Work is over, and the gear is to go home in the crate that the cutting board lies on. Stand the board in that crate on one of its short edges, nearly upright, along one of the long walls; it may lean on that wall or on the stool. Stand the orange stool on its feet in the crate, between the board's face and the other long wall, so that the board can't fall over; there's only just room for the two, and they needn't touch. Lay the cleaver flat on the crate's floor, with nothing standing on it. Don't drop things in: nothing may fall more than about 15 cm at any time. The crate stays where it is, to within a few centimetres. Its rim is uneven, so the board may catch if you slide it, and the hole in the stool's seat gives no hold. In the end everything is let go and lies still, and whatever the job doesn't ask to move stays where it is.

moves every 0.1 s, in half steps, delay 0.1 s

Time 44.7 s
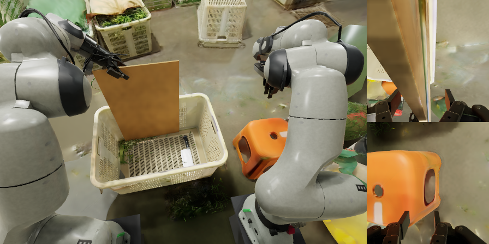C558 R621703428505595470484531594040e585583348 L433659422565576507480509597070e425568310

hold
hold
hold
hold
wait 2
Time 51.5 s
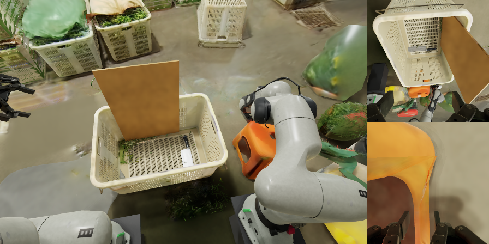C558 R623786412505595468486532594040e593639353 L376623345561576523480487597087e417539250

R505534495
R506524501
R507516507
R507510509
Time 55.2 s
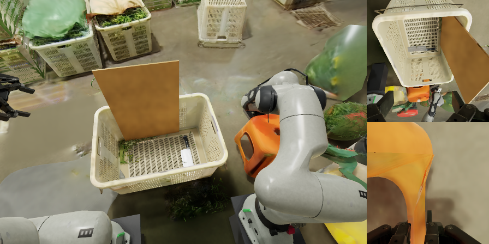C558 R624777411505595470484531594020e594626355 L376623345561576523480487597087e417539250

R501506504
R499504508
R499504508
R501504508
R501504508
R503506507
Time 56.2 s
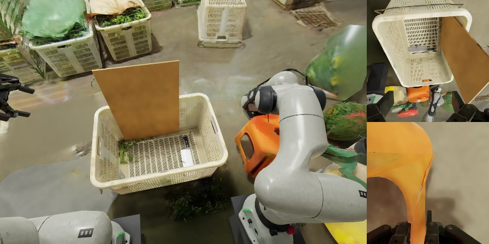C558 R624778411505595469484531594020e594627355 L376623345561576523480487597087e417539250

hold
hold
hold
hold
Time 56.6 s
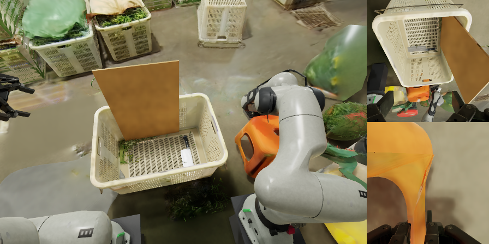C558 R624778411505595470484531594020e594628355 L376623345561576523480487597087e417539250

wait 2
R500484498
R500470498500504500490
R501430496500508500490
R501392496500510502490
R497346490498516502490
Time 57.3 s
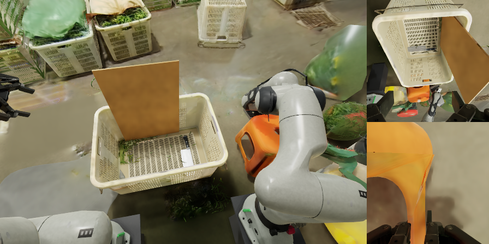C558 R625774413506595470485530594020e594623355 L376623345561576523480487597087e417539250

R495316481497520504490
R490298472497522504490
R483294465497526504490
R478298458498528502490
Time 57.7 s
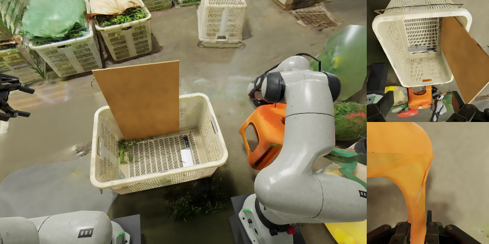C558 R628749415503595470491530595020e594605354 L376623345561576523480487597087e417539250

R472306456498532502490
R468310455498532500490e490338432
R468314457500534500490e488350426
R463320462500534500490
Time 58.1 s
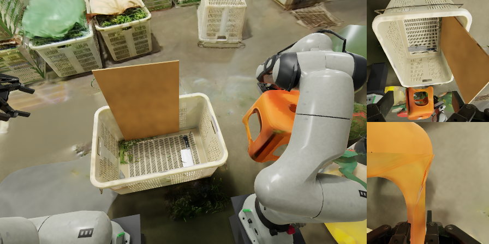C558 R626722413498595469504532595020e593584347 L376623345561576523480487597087e417539250

R460326466500534500490
R435352476500538500490
R409378487502542500490
R368418501502546498490
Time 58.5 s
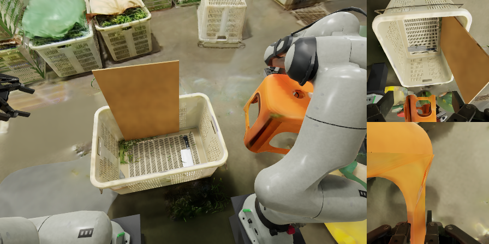C558 R622700411493595469517532593020e591571339 L376623345561576523480487597087e417539250

R343448512500550498490
R324470515500552498490
R320478515500552500490
R325482497500552500490
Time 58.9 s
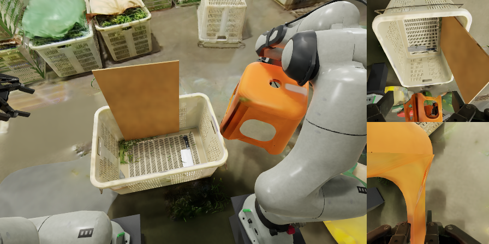C558 R597692414486595471541532586020e584564335 L376623345561576523480487597087e417539250

R331482480502554500490
R337486452504554501490
R341490429506554501490
R341490411506554501490
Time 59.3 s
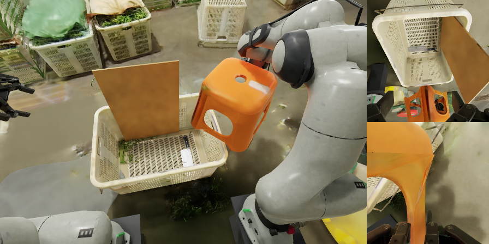C558 R576692413481595473558533575020e578561332 L376623345561576523480487597087e417539250

R343490401506556501490
R343488397506556501490
R345488397506556501490
R347488399506556501490
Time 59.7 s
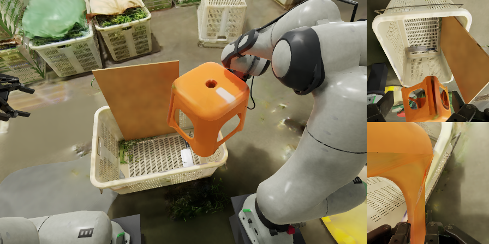C558 R549694399475595479576532556020e571554322 L376623345561576523480487597087e417539250

R348488401506556501490
R349488410506552501490
R350488416506550499490
R349490428506540499490
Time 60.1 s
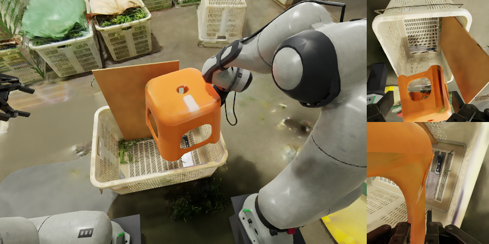C558 R525695385472595485587532537020e566549314 L376623345561576523480487597087e417539250

R345492439508534499490
R341494451508528501490
R340496461508524501490
R348500472508520503490
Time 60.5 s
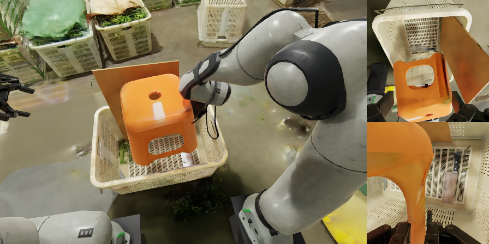C558 R504696375471595488591531528020e560549310 L376623345561576523480487597087e417539250

R357504482508518503490
R385506498506516503490
R412504510506516503490
R445500520508514503490
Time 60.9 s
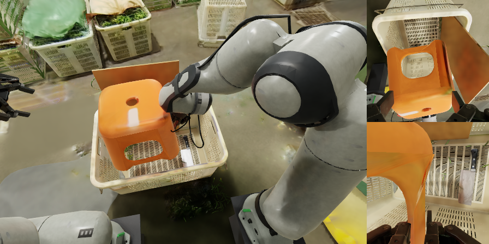C558 R484697368471595489592530524020e553551309 L376623345561576523480487597087e417539250

R468496528508512503490
R482492528508510503490
R484488526508510503490
R486488524508510503490
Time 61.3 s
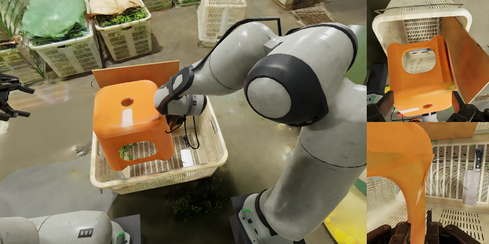C558 R482698368471595490593530522020e551552310 L376623345561576523480487597087e417539250

R486488524508510503490
R487490518508508503490
R488492510504504503490
R492496503
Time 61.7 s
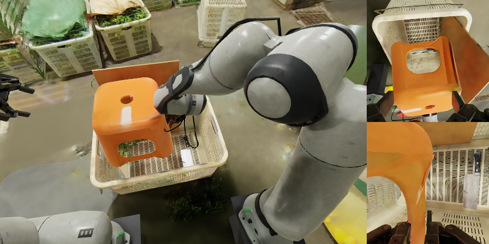C558 R480697371470595494593530520020e551552310 L376623345561576523480487597087e417539250

R496498499
hold
hold
hold
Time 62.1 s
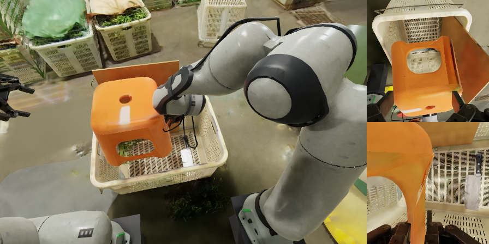C558 R480697371470595494593531520020e551552310 L376623345561576523480487597087e417539250

hold
hold
hold
hold
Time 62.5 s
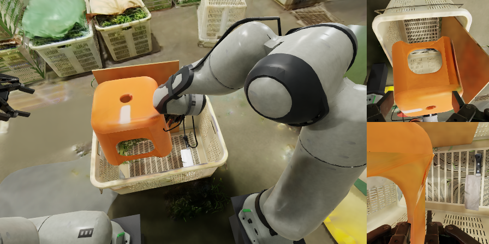C558 R480697371470595494593531519020e551552311 L376623345561576523480487597087e417539250

hold
R500514498
R500528498
R500568500
R499602504
R499640506500498500490
R497664510
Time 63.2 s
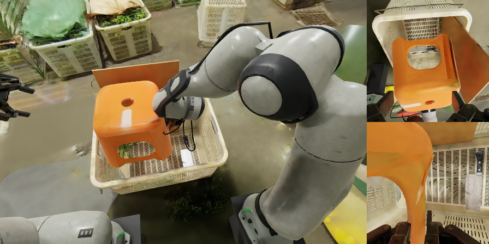C558 R480707370470595494593531518020e548558317 L376623345561576523480487597087e417539250

R494676511
R492676513
R490670513
R488664510
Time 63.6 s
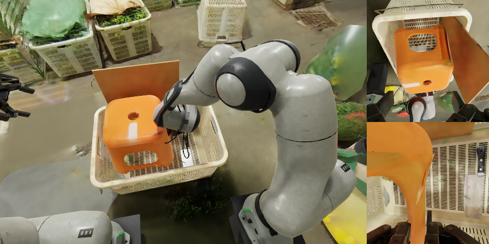C558 R481732370471595494594530518020e542574330 L376623345561576523480487597087e417539250

R487654508
R487648508
R487638506
R487632504
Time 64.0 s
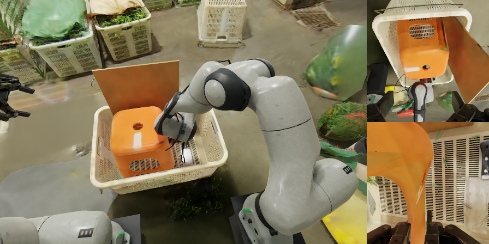C558 R481751371471595493594530517020e539591340 L376623345561576523480487597087e417539250

R488622502
R490616503501494504490
R490606501502494502490
R490598501502494502490
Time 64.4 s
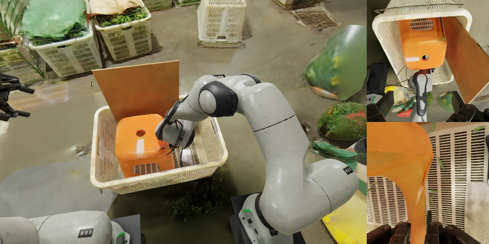C558 R481771371470595493594531516020e538609344 L376623345561576523480487597087e417539250

R490586499502494502490e505588509
R492578499502492502490e505580505
R492566497502492502490
R493556495502494502490
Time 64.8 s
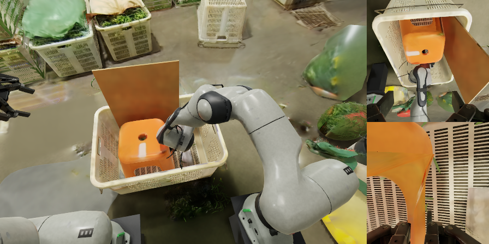C558 R481782372470595493594531516020e538621345 L376623345561576523480487597087e417539250

R493544493502494500490
R493534491502492500490
R493524491500492500490
R494518489500492500490
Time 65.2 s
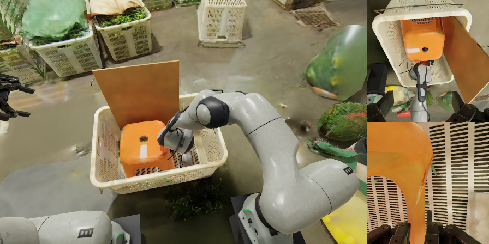C558 R480787373469595494594531515020e538626345 L376623345561576523480487597087e417539250

R494514487500492500490
R494510485500490500490
R494510483500490500490
R495508481500490500490
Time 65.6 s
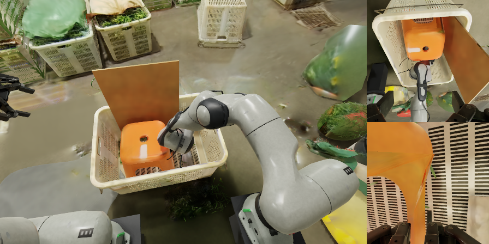C558 R480788374469595494594532515020e538628345 L376623345561576523480487597087e417539250

R497508481500490500521
R498508484500492500521
R500504488498496500521
R503504492498498498513
